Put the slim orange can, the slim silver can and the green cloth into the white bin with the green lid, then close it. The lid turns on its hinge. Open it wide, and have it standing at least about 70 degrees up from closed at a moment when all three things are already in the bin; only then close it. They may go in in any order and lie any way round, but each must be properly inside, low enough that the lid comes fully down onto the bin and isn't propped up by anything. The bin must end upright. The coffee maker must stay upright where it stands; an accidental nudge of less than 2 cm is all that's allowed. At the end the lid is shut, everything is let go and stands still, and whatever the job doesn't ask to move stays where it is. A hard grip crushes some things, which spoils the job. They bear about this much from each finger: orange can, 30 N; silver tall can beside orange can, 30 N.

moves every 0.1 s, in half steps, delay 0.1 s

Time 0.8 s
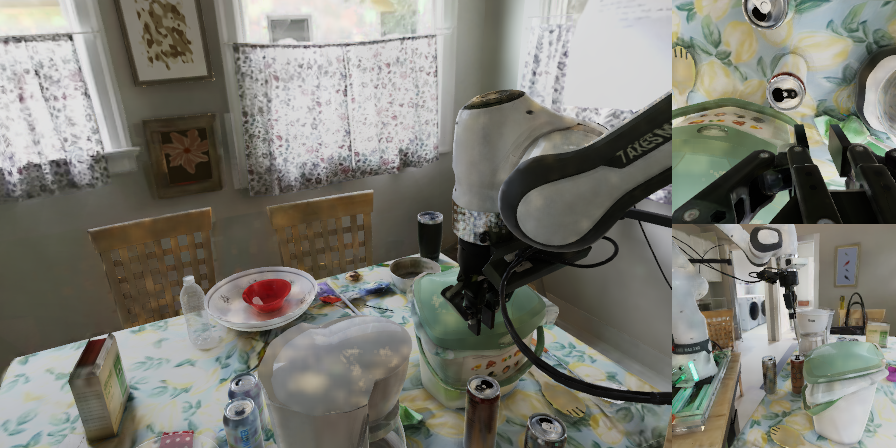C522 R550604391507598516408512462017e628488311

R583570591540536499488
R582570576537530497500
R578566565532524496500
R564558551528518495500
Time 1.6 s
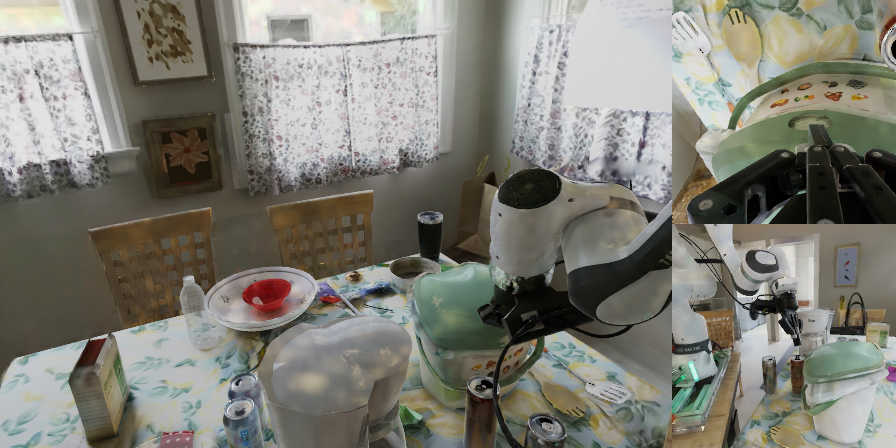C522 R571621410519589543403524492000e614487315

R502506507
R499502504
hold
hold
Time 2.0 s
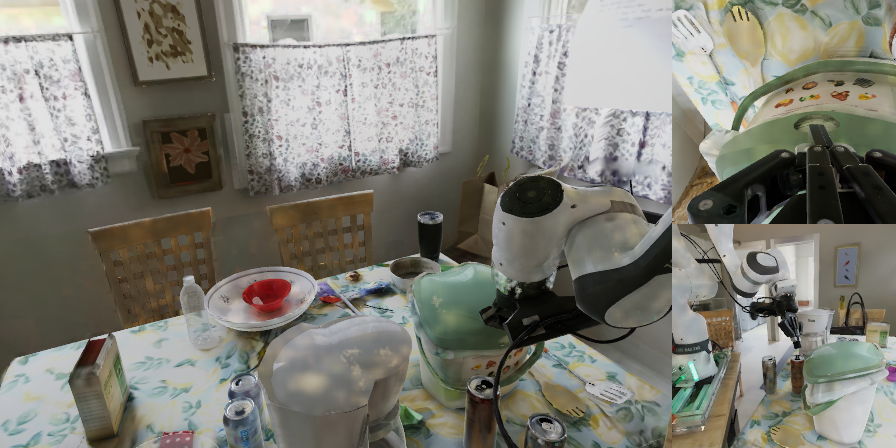C522 R572622411519588544403525493000e612487316

R505514504
R510528503506500499500
R520552504506500499500
R526570503507500498500
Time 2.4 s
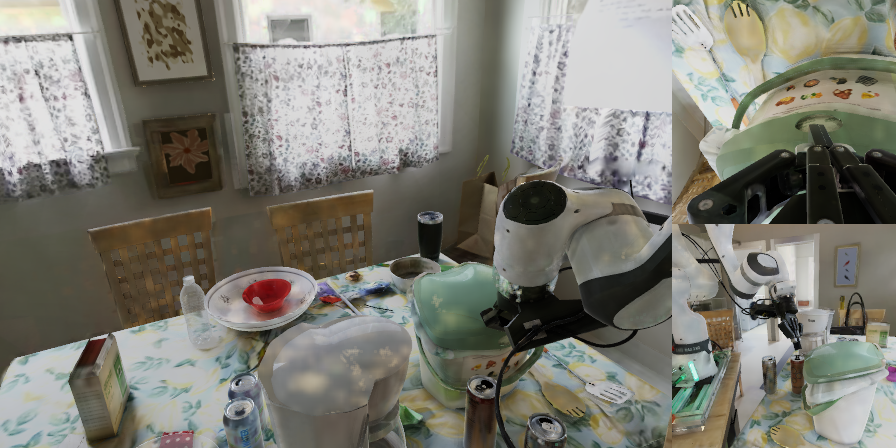C522 R573624412519586547403525493000e610487318

R529582503506500499500
R525588505504500501500
R513580513503500503500
R508574522504502501500
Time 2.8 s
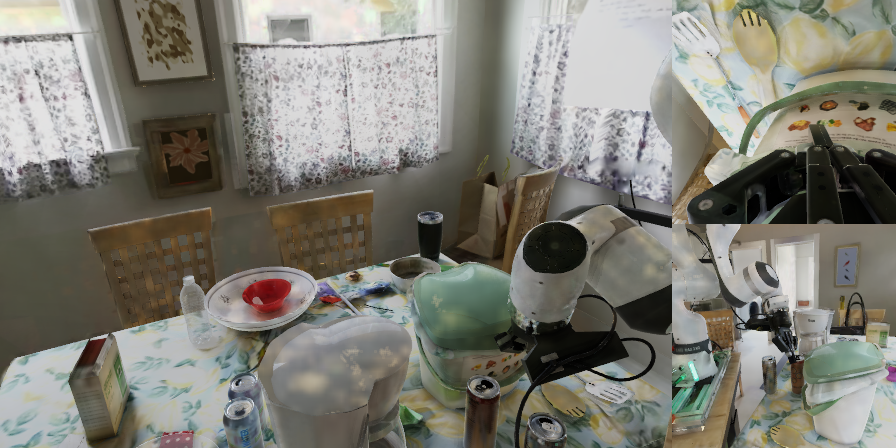C522 R580635411520584551404527493000e607488329

R493556536
R481540544
R477524546
R480516543
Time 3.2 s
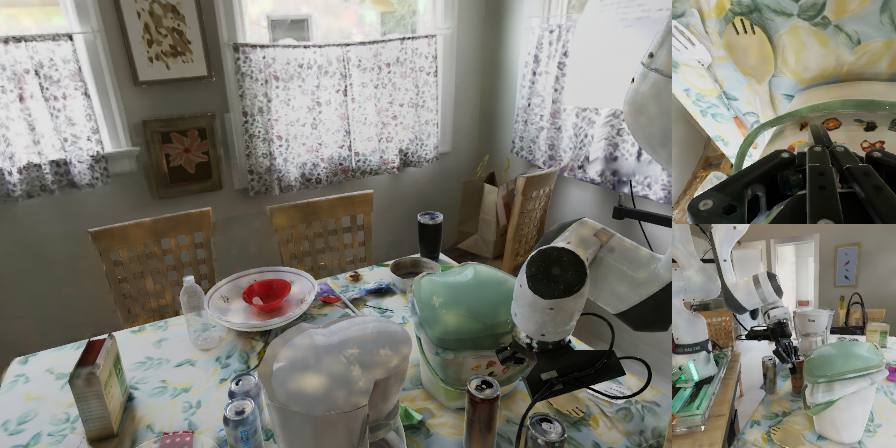C522 R580643413520583551404527494000e610489344

R487508534
R495506525
R500502518
R503500515
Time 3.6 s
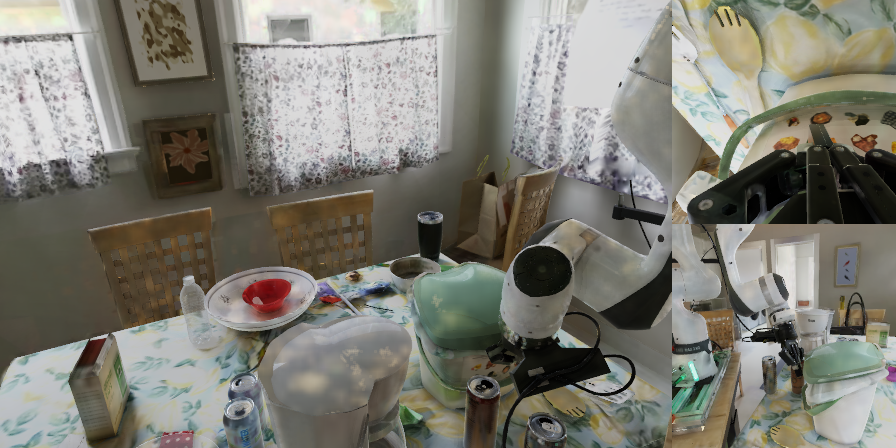C522 R578644416519584551404526494000e611491350

R506498515
R506498515
R504500511
R502500507
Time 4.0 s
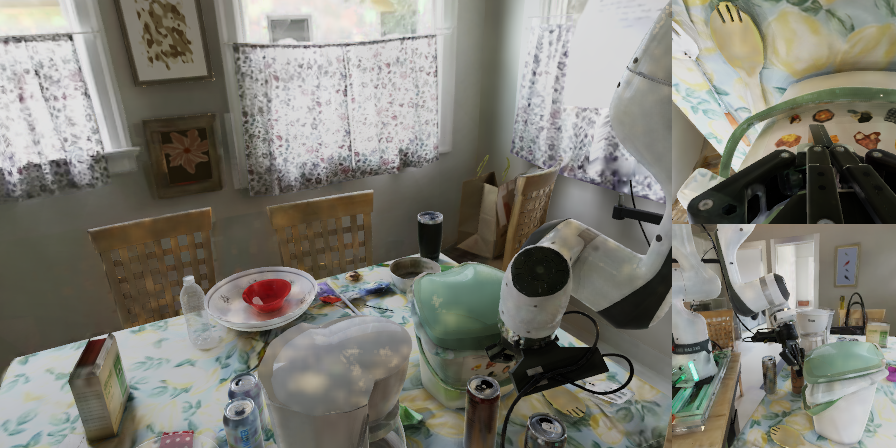C522 R578644418520583552404527495000e611491351

hold
hold
hold
hold
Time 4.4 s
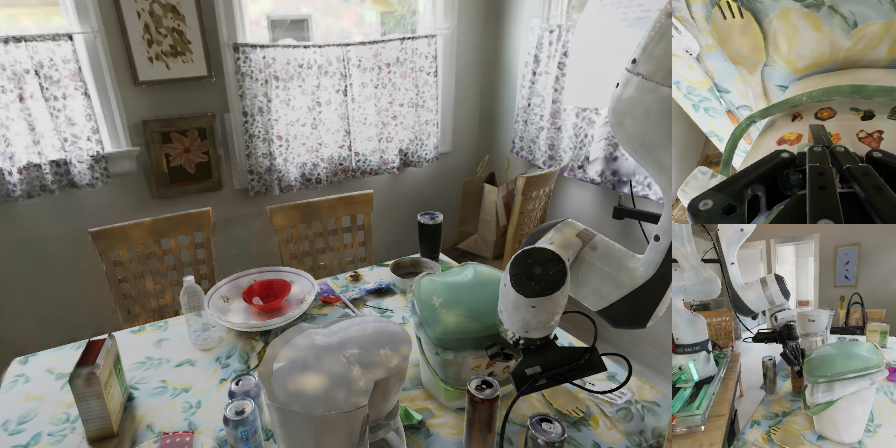C522 R578644418521583552404527495000e611491351

hold
R501484498
R501468496
R502442491
R503420487500498503500
R504394485501494506500
R507374485502492507500
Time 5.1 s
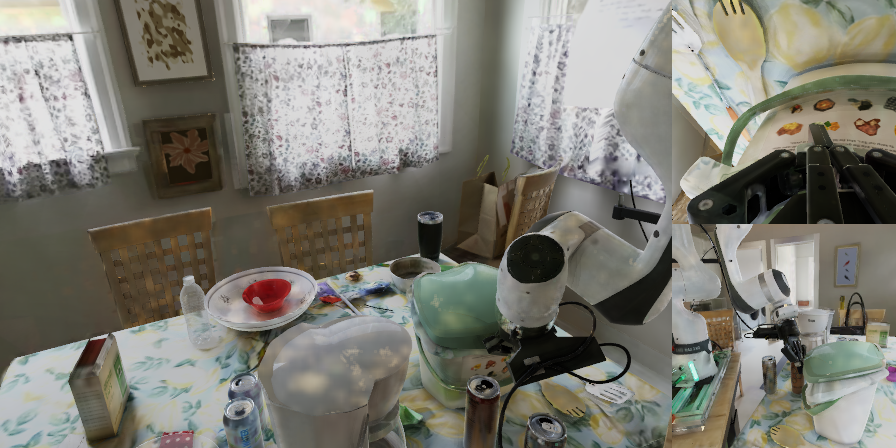C522 R577640418520584550404526494000e611489344

R503354497501488511500
R498338506501484514500
R490330518499480517500e595506324
R481326526495478522500e625512362
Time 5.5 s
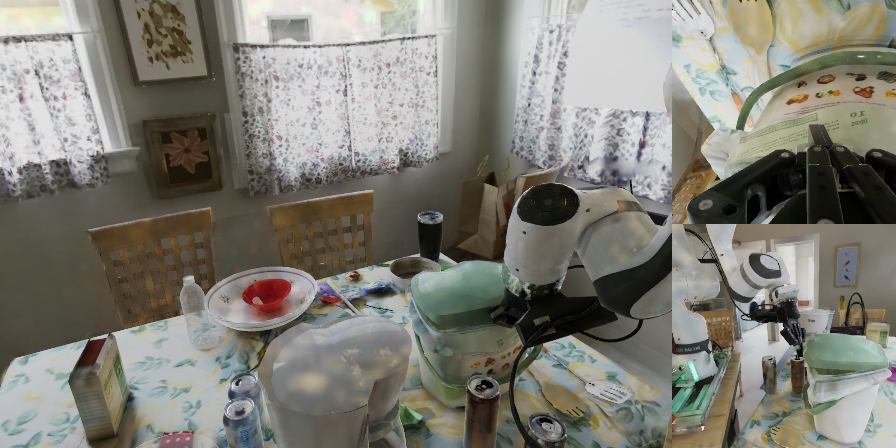C522 R578623419515587547403523489000e612487323

R472328537491478524500
R465338541488478521500
R457352558483478517500
R451364574480480515500
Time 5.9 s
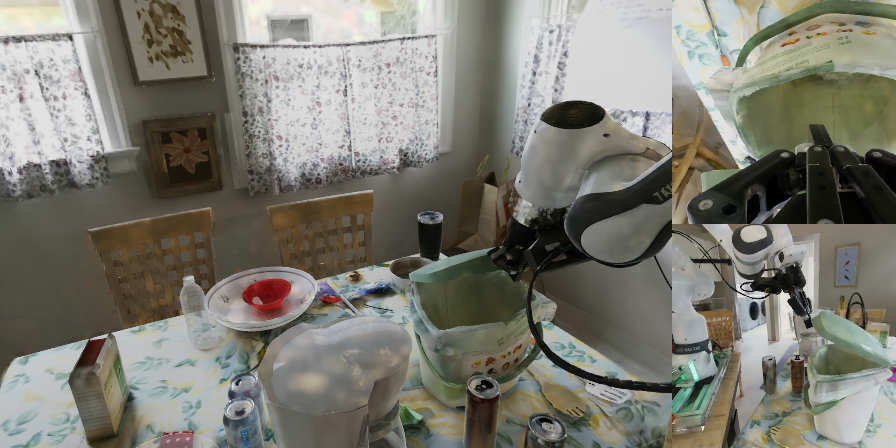C522 R575600425503590543403513479000e626488311

R446384590478482513500
R441400602477482512500
R437422606477484509500
R436436608478486508500
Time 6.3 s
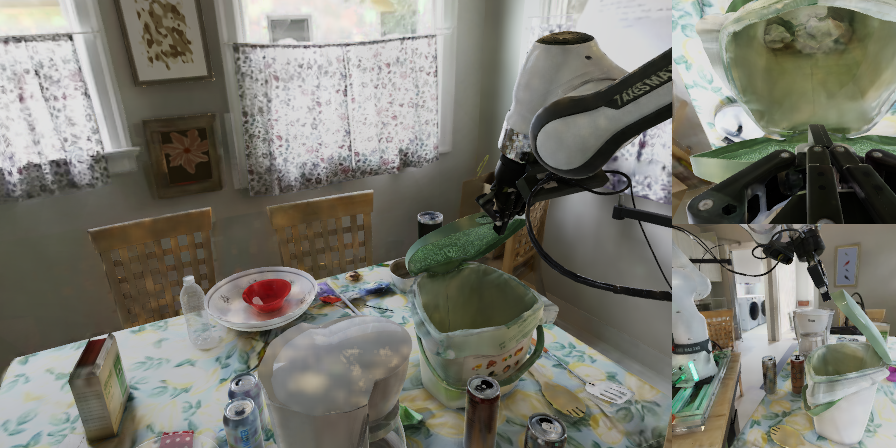C522 R570582437494594535405505471000e631488316

R440452603482488506500
R442464597485490503500
R449474585489492504500
R454478574492494504500
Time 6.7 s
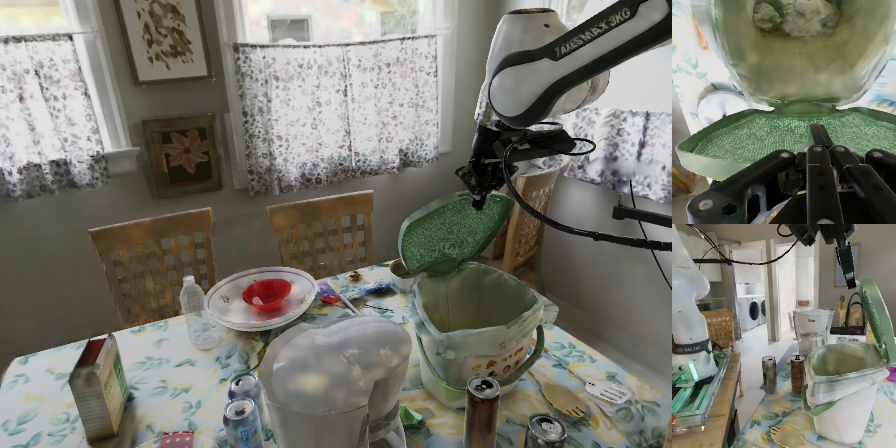C522 R564576450491596526406501466000e624487330

R463480557495496503500
R468480544
R475482526
R480484515498498506500
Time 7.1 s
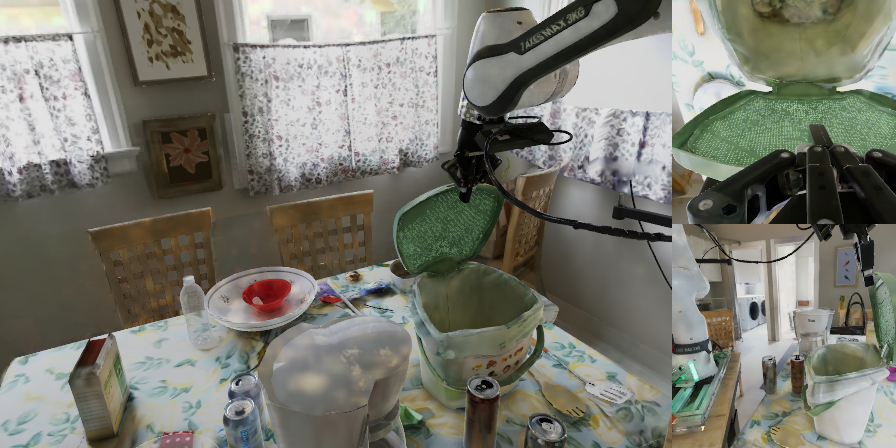C522 R560575459492597524407501465000e618487338

R484484507499498507500
R487484503499498507500
R487484500499498507500
R487484500499498507500
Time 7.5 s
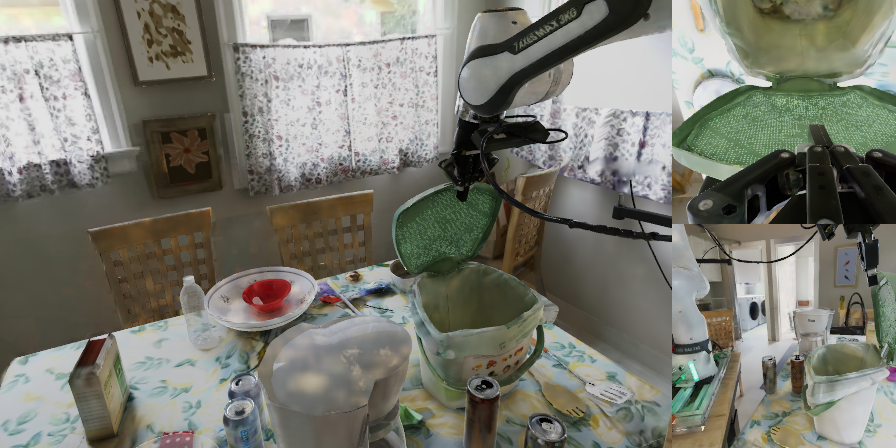C522 R560575460492597524407501464000e617487339

R490486499
R493490499
R497496497
hold
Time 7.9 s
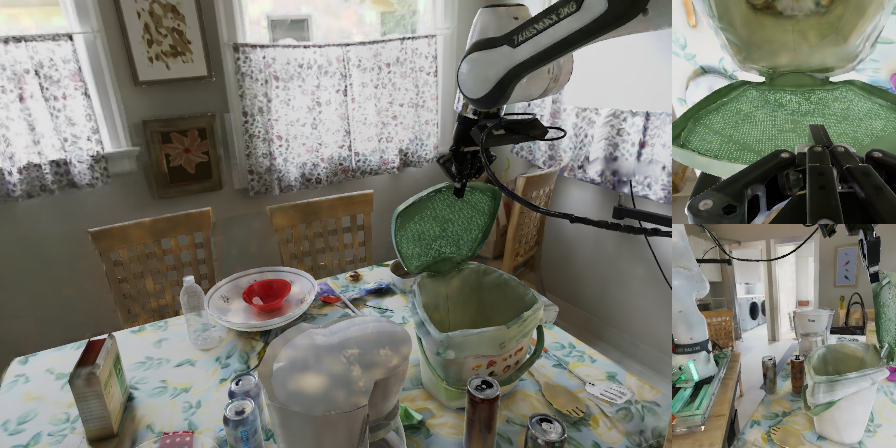C522 R558573460489597524407499464000e617487339

hold
hold
hold
R504508485497500497540
R505516473494500498540
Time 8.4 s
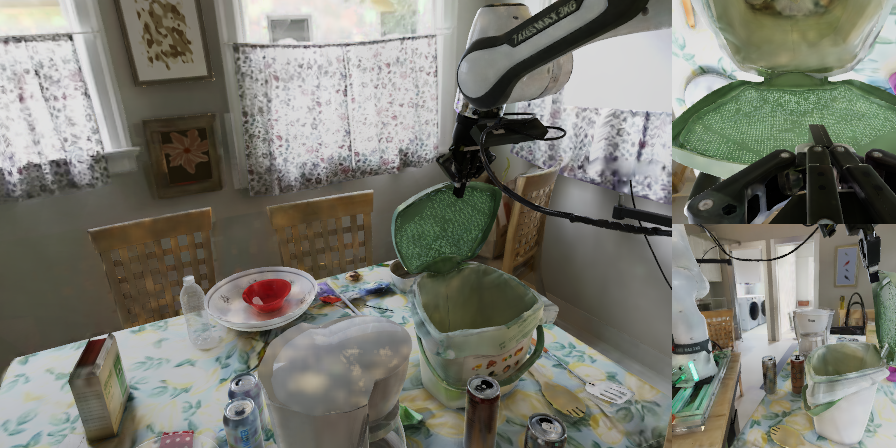C522 R558573460489597523407499464001e617487339

R510538438488498495540
R513558407484496492540
R518578372478494489540
R521586353476494488540
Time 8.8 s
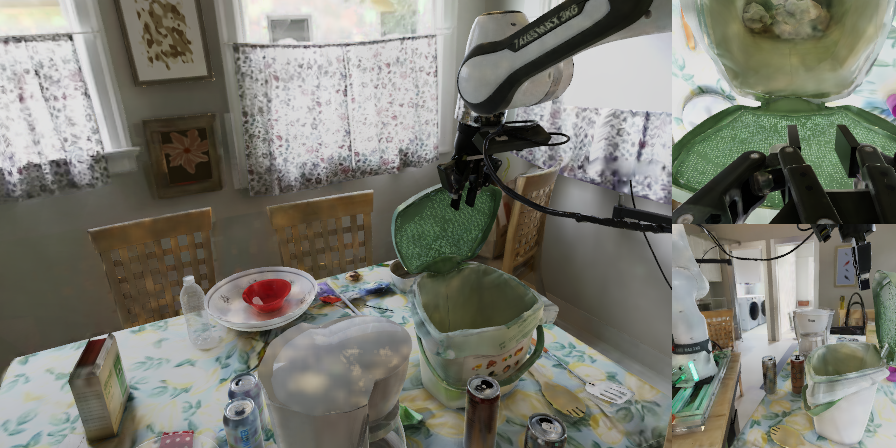C522 R559579453492598516407499462037e618487338

R524590343476494488540
R527592340477494486536
R528592338476496485526
R528592338476496485517
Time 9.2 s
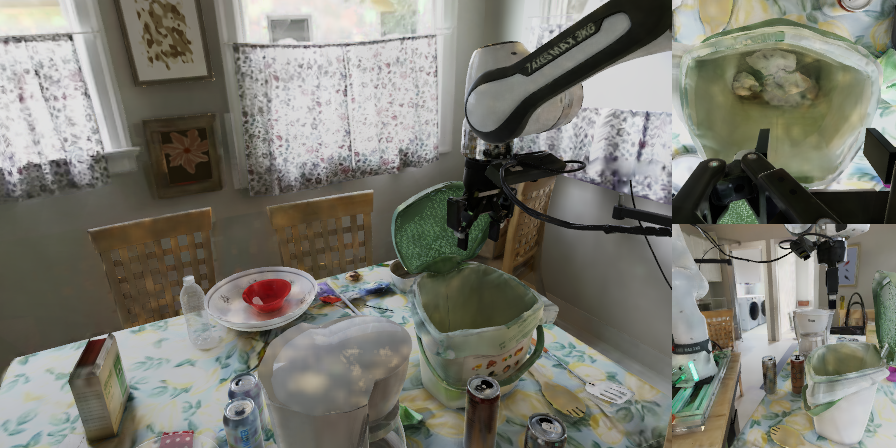C522 R561592431498600501410499457076e620487333

R527590340476498485507
R526590342476498485500
R526590344477498486500
R526592347477498486500
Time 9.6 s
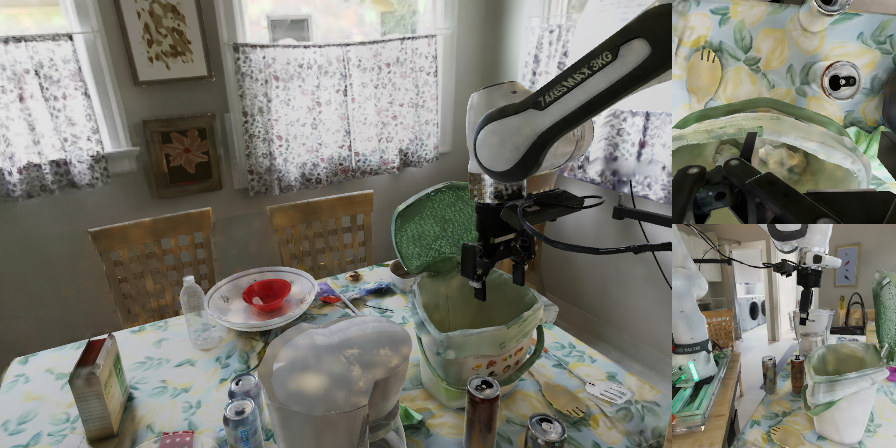C522 R565606408506599486411499453087e622486330

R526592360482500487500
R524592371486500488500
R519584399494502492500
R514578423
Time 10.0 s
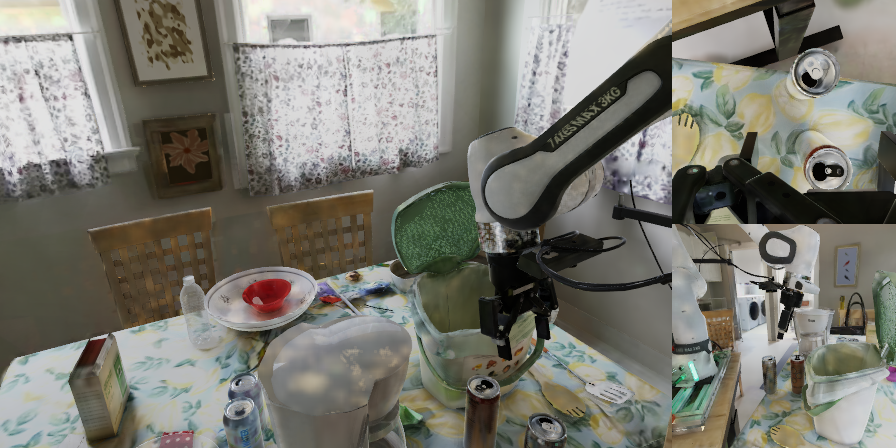C522 R568620387513596474413499451087e622486329

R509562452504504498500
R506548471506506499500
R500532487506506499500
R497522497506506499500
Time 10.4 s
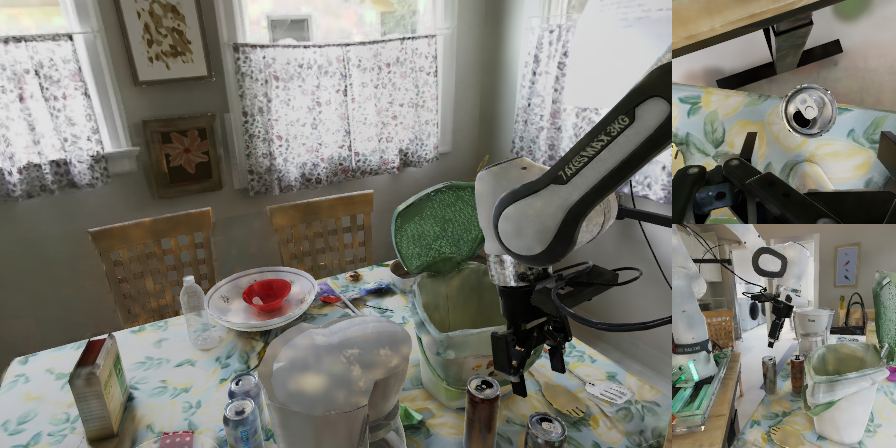C522 R571627379515595472413499450087e621486330

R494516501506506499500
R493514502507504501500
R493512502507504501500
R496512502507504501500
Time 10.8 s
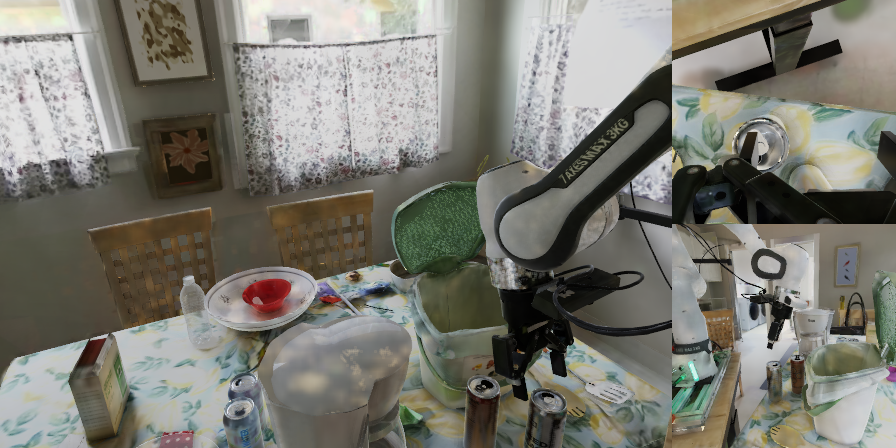C522 R570628379514595472413499450087e621486330

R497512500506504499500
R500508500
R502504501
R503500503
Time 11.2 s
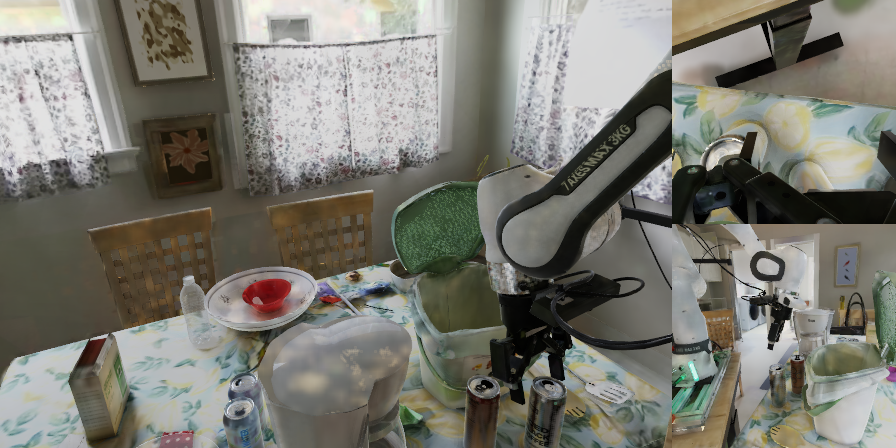C522 R570630378514596474412500452087e620486330

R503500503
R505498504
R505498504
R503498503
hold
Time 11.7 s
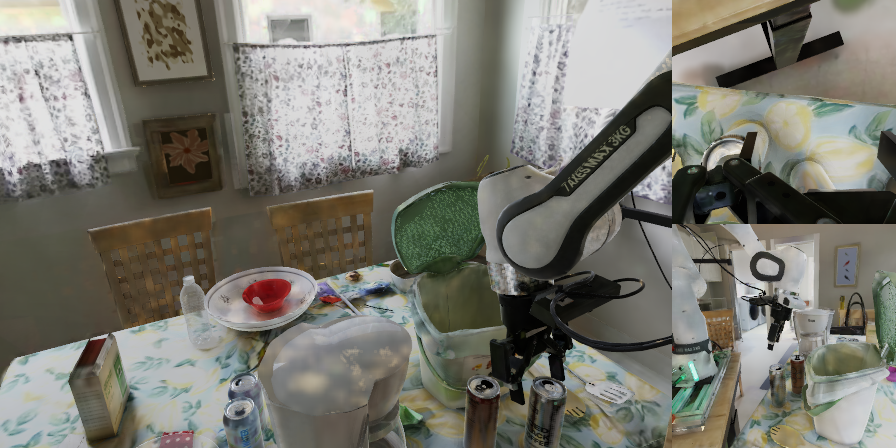C522 R570630378513596475412500453087e620486330

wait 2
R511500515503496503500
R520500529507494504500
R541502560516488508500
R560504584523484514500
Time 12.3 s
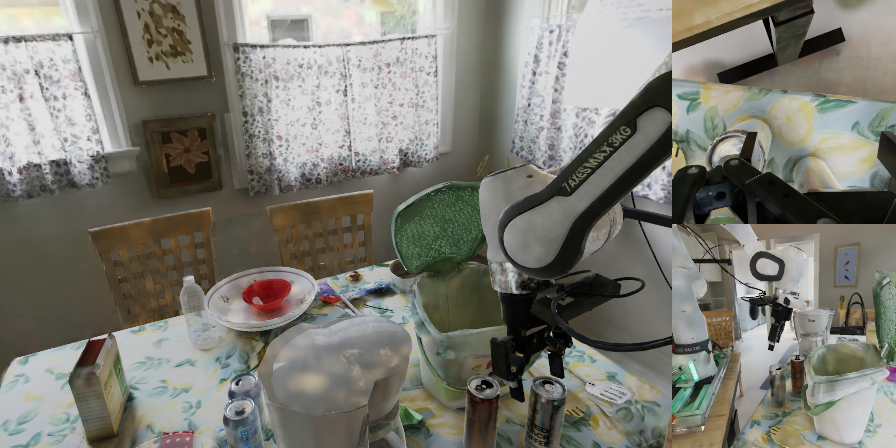C522 R571630381513596477412500452087e621486330

R567510588523484516500
R567512579521484515500
R548524548515488510500
R529534522509490508500
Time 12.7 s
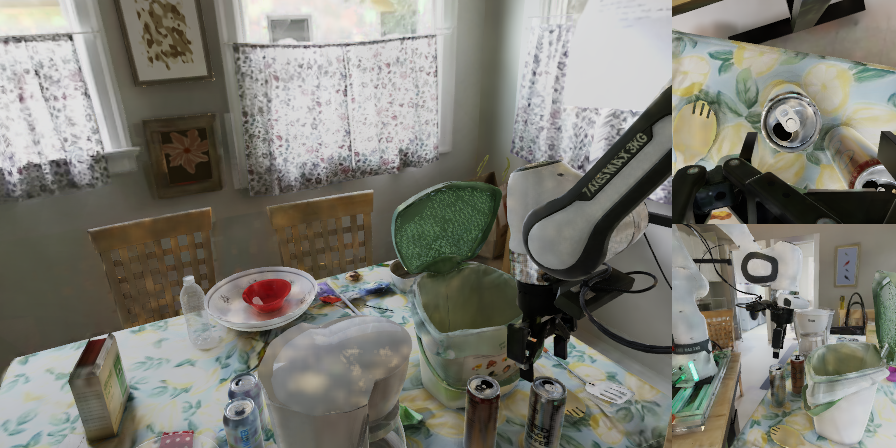C522 R579632394508599488415500447087e622486330

R513548503505492504500
R510558498502494501500
R510568498
R508572499
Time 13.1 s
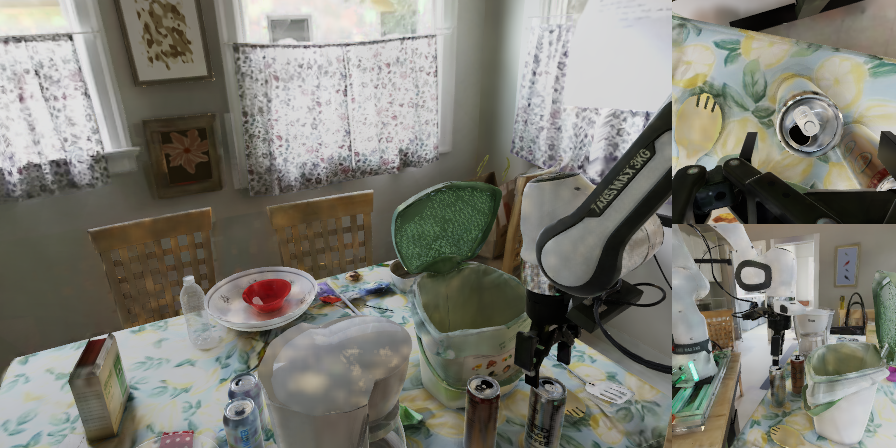C522 R581637395505600492416500445087e620487333

R507564501
R507554501
R503536503
R500520503
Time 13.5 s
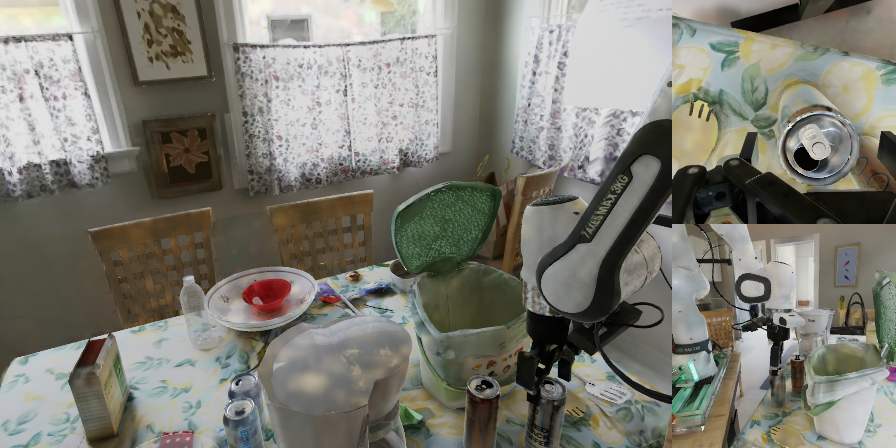C522 R583646394506600492417501444087e615488340

R499510504499498502469
R498504506499498502469
R498502506499498502472
R498502506499498502483
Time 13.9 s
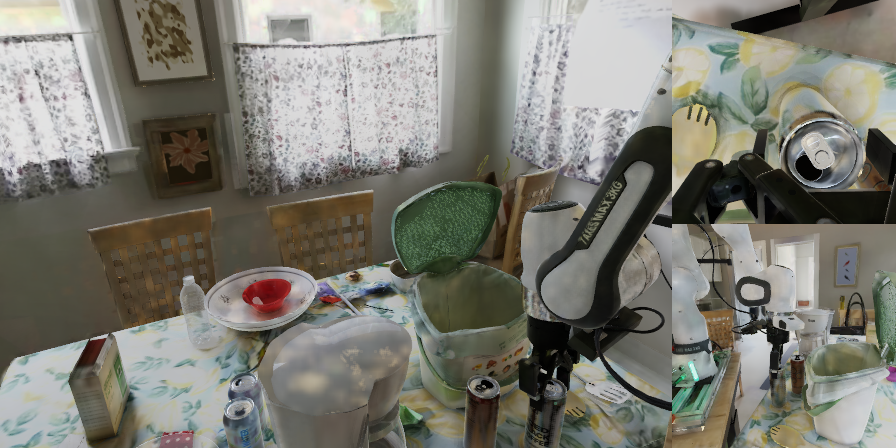C522 R583647394506599492417501444068e613488342

R498502506499498502493
R496502505
R496504502
R497504500
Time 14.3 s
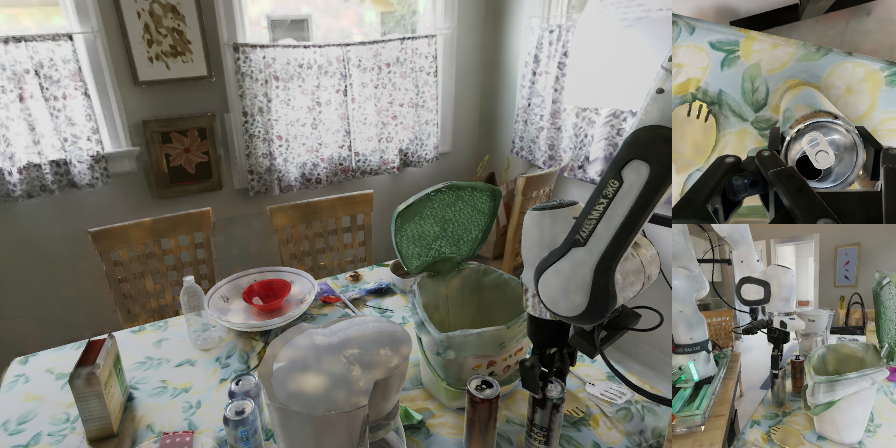C522 R583647395506600492417500444057e613488342

hold
R500504497
R500504497
R501504496
R503504497
R503504497
R503504497
R503504497
R503504497
R503504497
R503504497
R503504497
R503486497
R503470497
R502428501498504499500
R500386503500506500500
